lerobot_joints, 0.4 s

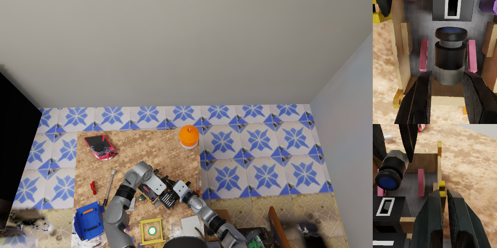R joints -36 -11 48 34 28 -10 5, 334 68 58, 65 72 -25, 74 -67 0, 5. L joints -72 40 -64 43 18 -22 -75, 333 142 65, 1 -4 -100, -75 66 -3, 24. Camera 73 13 1146, 44 -3 -90, -3 -100 2
{"right_j1.pos": -35.6, "right_j2.pos": -11.3, "right_j3.pos": 48.1, "right_j4.pos": 33.8, "right_j5.pos": 28.2, "right_j6.pos": -9.7, "right_j7.pos": 5.4, "right_grip.pos": 6, "left_j1.pos": -72.2, "left_j2.pos": 40.5, "left_j3.pos": -64.3, "left_j4.pos": 43.0, "left_j5.pos": 17.9, "left_j6.pos": -22.3, "left_j7.pos": -74.9, "left_grip.pos": 29}

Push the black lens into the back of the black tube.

{"right_j1.pos": -35.6, "right_j2.pos": -11.3, "right_j3.pos": 48.1, "right_j4.pos": 33.8, "right_j5.pos": 28.2, "right_j6.pos": -9.7, "right_j7.pos": 5.4, "right_grip.pos": 0, "left_j1.pos": -72.1, "left_j2.pos": 40.1, "left_j3.pos": -65.1, "left_j4.pos": 43.0, "left_j5.pos": 18.6, "left_j6.pos": -21.6, "left_j7.pos": -73.8, "left_grip.pos": 0}
